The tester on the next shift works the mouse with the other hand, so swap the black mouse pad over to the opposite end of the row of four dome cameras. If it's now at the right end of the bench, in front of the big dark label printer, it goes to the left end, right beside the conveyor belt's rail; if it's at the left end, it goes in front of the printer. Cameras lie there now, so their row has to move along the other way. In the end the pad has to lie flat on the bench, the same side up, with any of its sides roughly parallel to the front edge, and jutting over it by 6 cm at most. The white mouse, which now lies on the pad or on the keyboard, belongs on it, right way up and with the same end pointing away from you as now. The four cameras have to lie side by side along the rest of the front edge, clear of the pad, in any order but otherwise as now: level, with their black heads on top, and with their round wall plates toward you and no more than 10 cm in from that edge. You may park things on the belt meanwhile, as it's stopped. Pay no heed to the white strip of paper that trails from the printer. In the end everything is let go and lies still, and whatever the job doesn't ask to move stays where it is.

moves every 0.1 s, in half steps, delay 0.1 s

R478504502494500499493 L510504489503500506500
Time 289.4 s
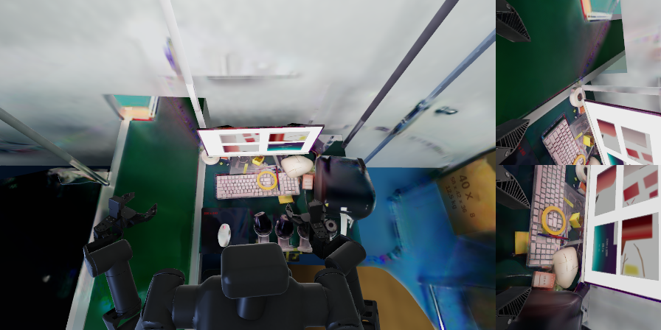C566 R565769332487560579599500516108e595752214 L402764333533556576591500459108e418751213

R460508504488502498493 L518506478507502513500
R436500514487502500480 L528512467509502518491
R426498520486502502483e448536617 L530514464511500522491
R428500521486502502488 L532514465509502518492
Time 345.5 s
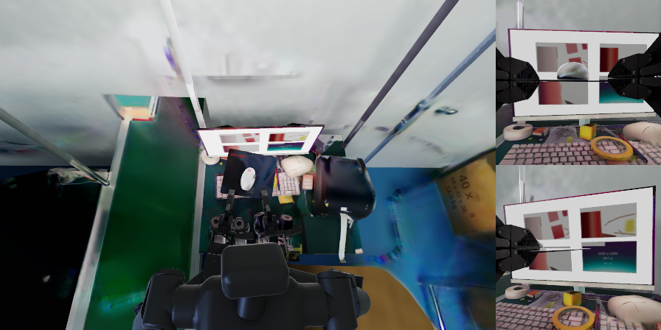C566 R525769341484500599500600500002e598755239 L490769342516500599500600500002e427757219

hold
L500502500500502500525
L500502500500502500525
L500502500500500500520
L500500500500500500507
hold
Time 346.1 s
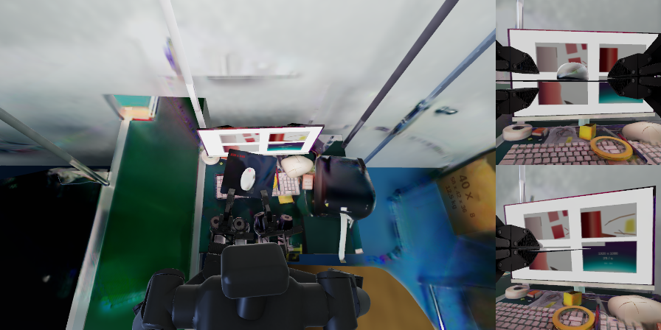C566 R525769341484501599500600500002e598755239 L490769342516500599500600500025e426757218

hold
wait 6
L497500480
L494500461
L485502442498500499507
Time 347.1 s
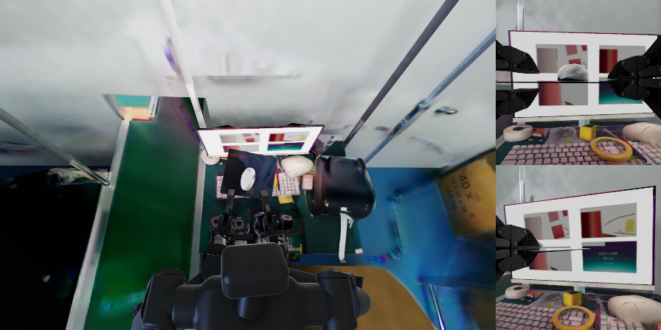C566 R525769341484501599500600500002e598755239 L489769339516499599500600501025e425755216

L479500433498500499507
L480500440498500499505
R511498488 L466494453497500501523
R522496475500504500498 L449484460498500499522
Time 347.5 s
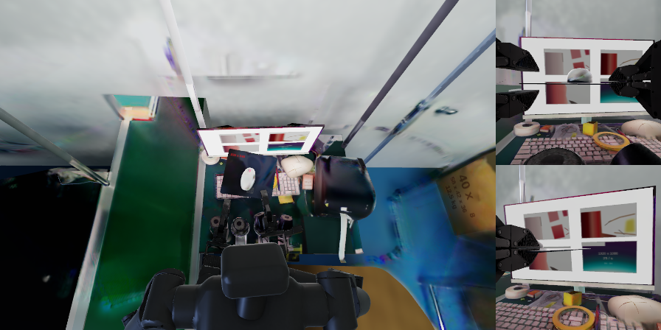C566 R525769341484500599500600500002e599755238 L485768329516500599500600500034e419750210

R525498470 L443482466500500500516
R531500458499506502498 L442482468499500502529
R543496448499508502498 L437480469497498501525
R542500445497506501498e521482439 L441478471498498499518
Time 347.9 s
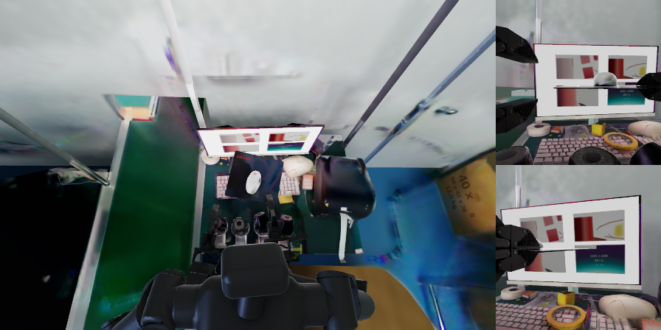C566 R533767333489499599500600501002e602753232 L472763322516500599500600500070e406739206

R542500445498506499498e519480433 L445480471500500500528
R552500444498510499498 L443482470499500502523
R549498444497510501498 L446482474497500501517
R547496445497508501498 L459486479498500499517
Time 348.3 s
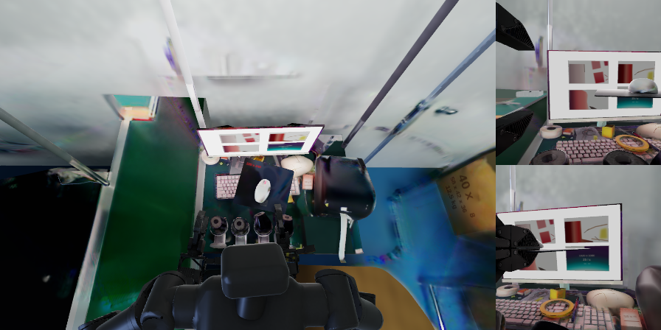C566 R542766323494499600500600501002e606748221 L461759317516500599500600500096e395726206

R546496443497506501498e521464439 L468490483500500500512
R543500443497506501498e516462434 L472494485499500502508
R549500444498510499498 L484496492
R549498444498510499498 L496500495e500492491
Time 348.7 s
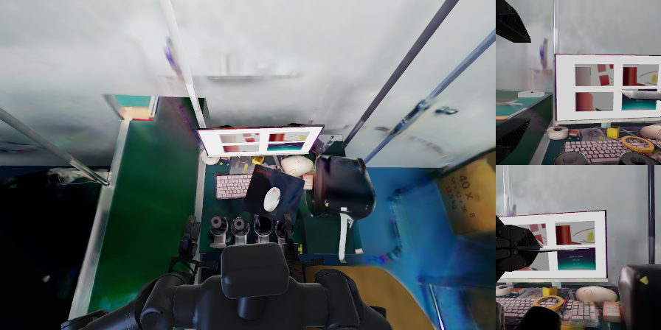C566 R551765312500499600500600501002e610742211 L456757314517500599500600500108e390718208

R547498445497508501498 Le505500487
R547498445497508501498e518448444
R549496444498508499498e514442439
R549500444496508498498
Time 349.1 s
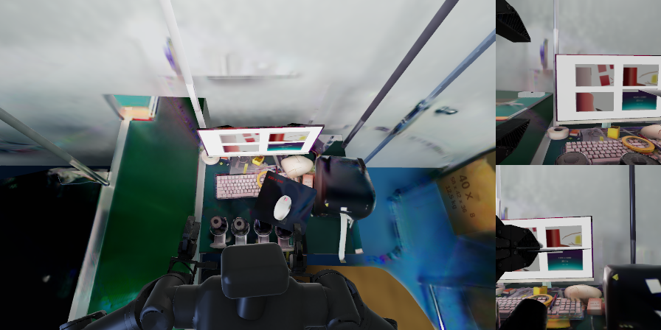C566 R559763302505499600500600501002e614735204 L456757314516499599500600501108e390718207

R547500445496508500498
R549496444497508501498
R547494448498508499498e512438459
R547494448498508499498e509434457
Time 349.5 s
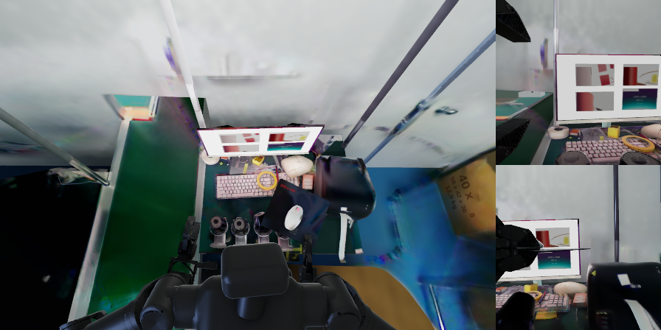C566 R569762290511499599500600501002e618722196 L456757314516500599500600500108e390718207

R550498443496510498498
R547498445496508498498
R547498448497506501498
R552496448497506501498
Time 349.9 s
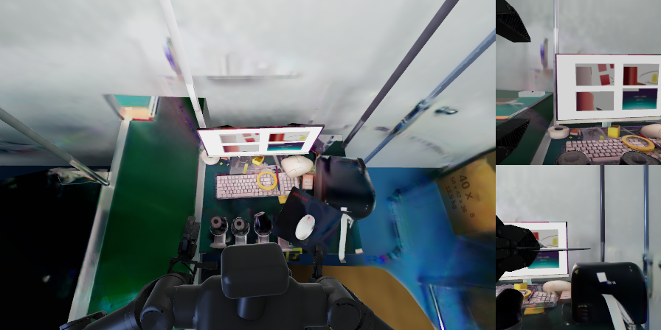C566 R579761279517500599500600500002e620710191 L456757314516500599500600500108e390718207

R548496451
R551504454e513432493
R557508455e513434498
R559510456
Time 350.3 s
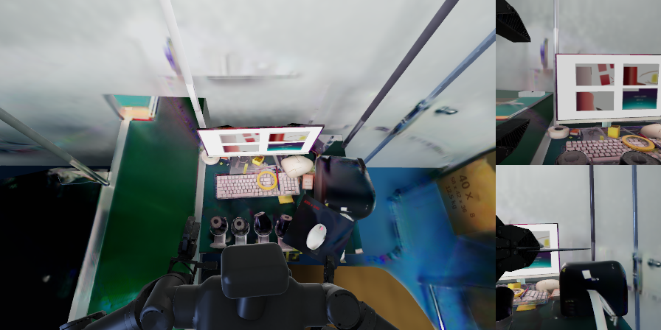C566 R590761270519500598499600500002e624698191 L456757314516500599500600500108e390718207

R558516463499496497498
R560522468499492497498
R558524471499490497498
R558530480499486497498e509472514
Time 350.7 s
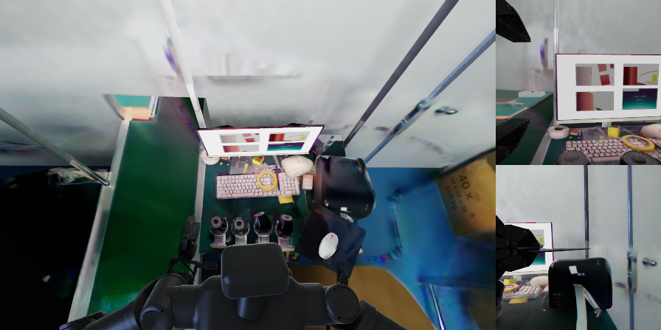C566 R600764264516500599499600500002e627690194 L456757314516500599500600500108e390718207

R559536486498482499498e506480510
R561536487499482497498
R560540493499482497498
R557546498499480497498
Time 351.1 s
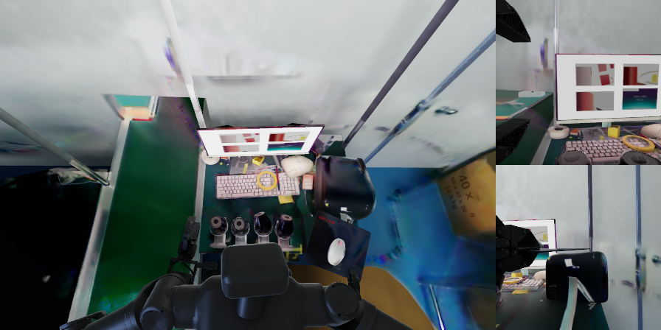C566 R613773260503501600499600499002e629688197 L456757314516500599500600500108e390718207

R553542503501480498498e503522504
R547548509501482498498e495534493
R547554513501484498498
R535552519501484498498
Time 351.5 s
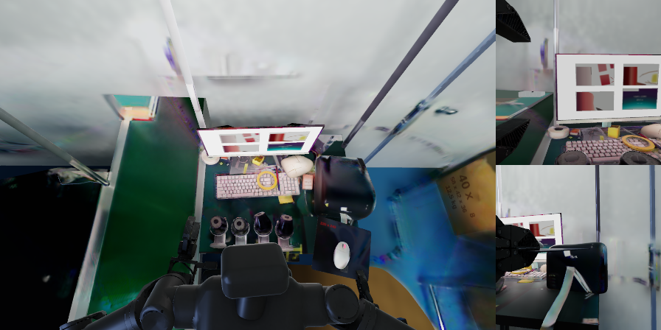C566 R622783261489500599499600500002e630694200 L456757314516500599500600500108e390718207

R523556525501486498498
R513562532500486500498e485566499
R510556532500488500498e482562495
R514552534503492499498
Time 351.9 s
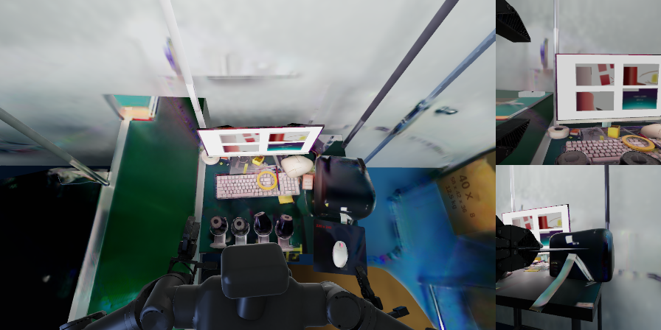C566 R625794266478501598500600499002e629706203 L456757314516500599500600500108e390718207

R506560537501490498498
R504554536501492498498
R503550533502494501498 Le505500491
R502550530502494501498 Le506500489
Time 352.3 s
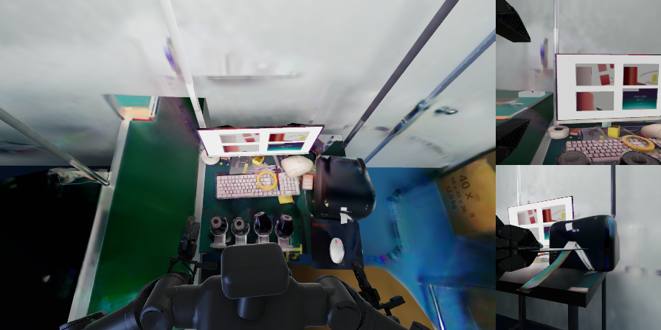C566 R626804271472501596500600499002e626717205 L456757314516500599500600500108e390718207

R501546528
R502532522500498500498
R502526514
R503524511e480534508
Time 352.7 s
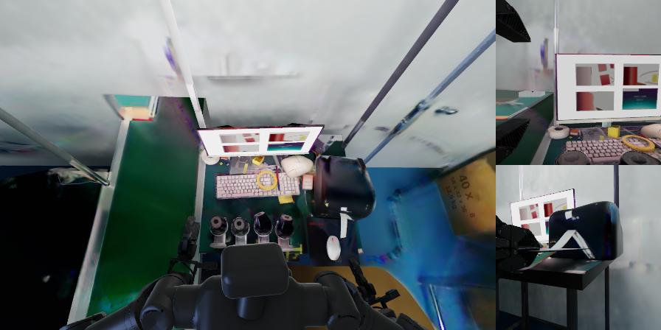C566 R626812275469501595500600500002e622728209 L456757314516500599500600500108e390718206

R500522509e477532506
R506516510
R505508507
R503508504
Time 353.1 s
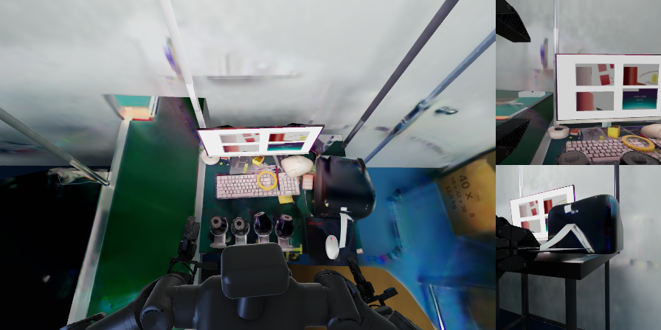C566 R626816277469500595500600500002e619733211 L456757314516500599500600500108e390718206

R500512500
R500512500
R499512502
R500512500
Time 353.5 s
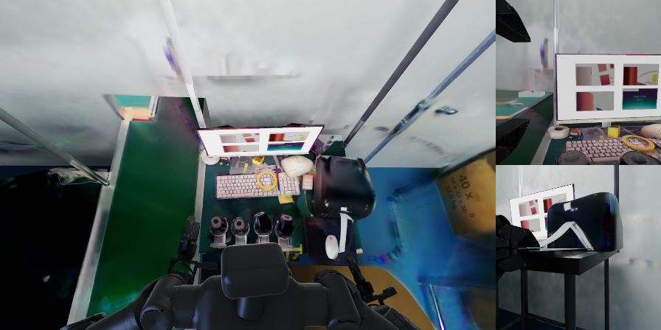C566 R626818277469501595500600500002e618735212 L456757314516500599500600500108e390718206

R500506500
hold
R500500500500500500524
R500500500500500500524
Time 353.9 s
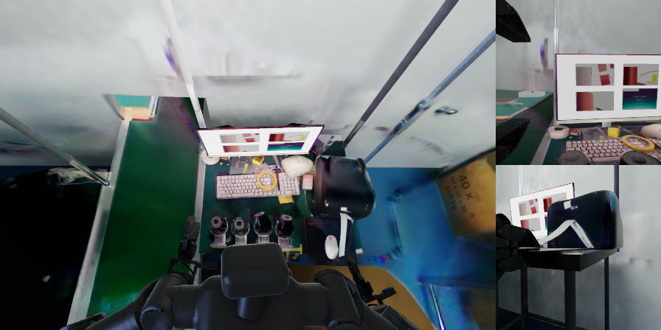C566 R626819277469500595500600500005e617737213 L456757314516500599500600500108e390718206

R500500500500502500520
R500502500500500500508
hold
hold
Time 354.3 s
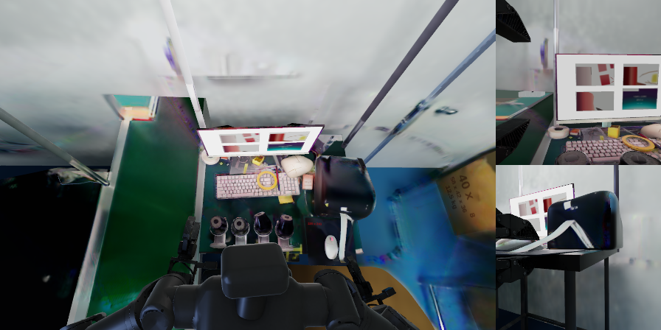C566 R626819277469500595500600500025e617737213 L456757314516500599500600500108e390718206

hold
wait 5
R506500480492500498500
R510500460485500494500
R515476438478500491518
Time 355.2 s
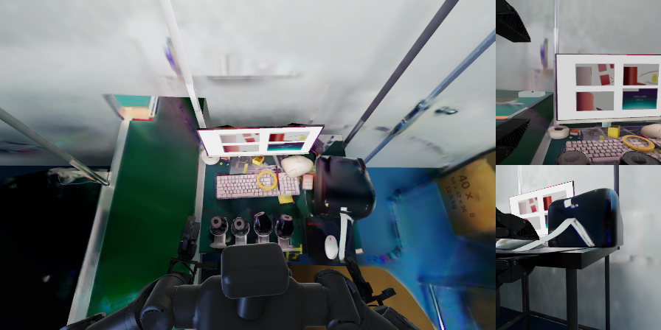C566 R627820274469506595502600495025e619731210 L456757314516500599500600500108e390718206

R516456427475500492518
R509422448484498496540
R501398476494498499540
R499408493496498500540e531394492
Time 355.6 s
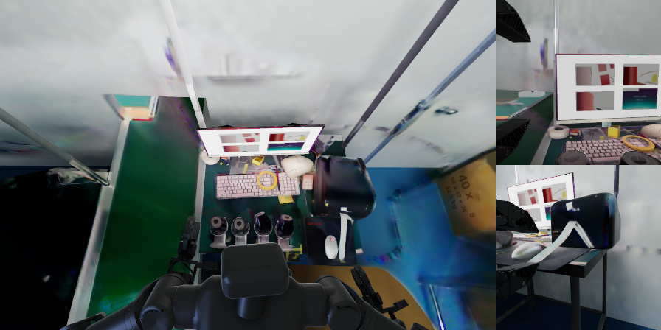C566 R629808265471516594505599485056e627714203 L456757314516500599500600500108e390718206

R497432492496498500540e515420492
R501462494498500499531
R502488496500500500519
R502498501500500500508
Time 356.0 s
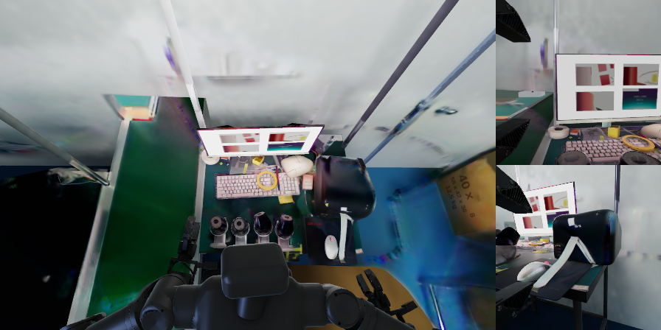C566 R628797264470518594505598483103e631699202 L456757314516500599500600500108e390718206

hold
hold
hold
hold
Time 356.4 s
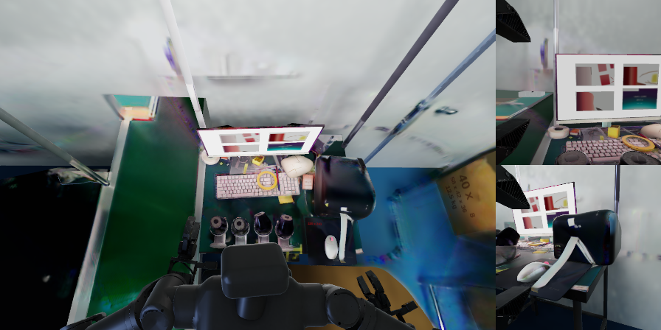C566 R629797264470518594505598483108e631699202 L456757314516500599500600500108e390718206

hold
hold
hold
hold
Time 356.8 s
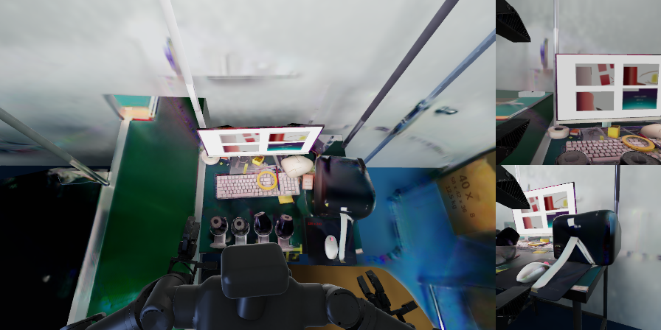C566 R629797264470518594505598483108e631699203 L456757314516500599500600500108e390718206

hold
hold
hold
hold
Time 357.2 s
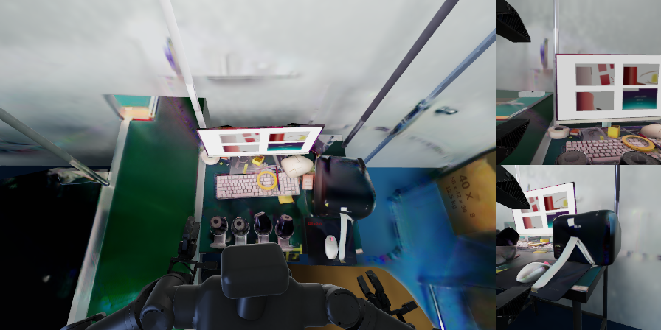C566 R629797264470518594505598483108e631699203 L456757314516500599500600500108e390718206

hold
hold
hold
hold
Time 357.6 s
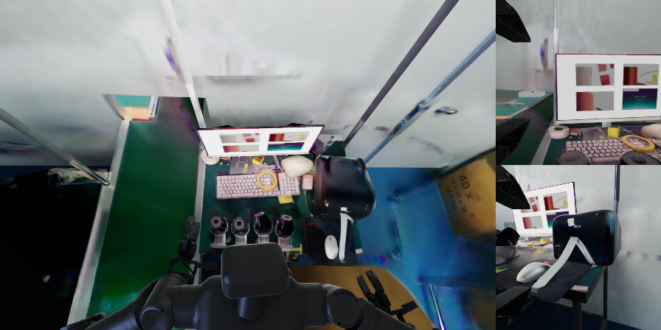C566 R629797264470518594505598483108e631699203 L456757314516500599500600500108e390718206

done
